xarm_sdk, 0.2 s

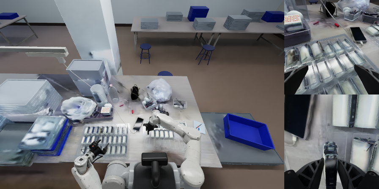R 407 -1 85, -10 26 -96, -3 -96 -26, 22. L 259 394 174, 76 -32 -56, -37 -93 2, 80. Camera -46 59 1202, 64 0 -76, 1 -100 0
right.set_servo_cartesian([407.1, -0.5, 85.2, -164.7, 6.1, -0.1])
right.set_gripper_position(231)
left.set_servo_cartesian([258.7, 394.3, 174.1, 178.0, -56.0, -20.3])
left.set_gripper_position(850)

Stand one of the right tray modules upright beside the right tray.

right.set_servo_cartesian([399.7, -7.4, 86.6, -164.2, 2.1, 0.6])
right.set_gripper_position(57)
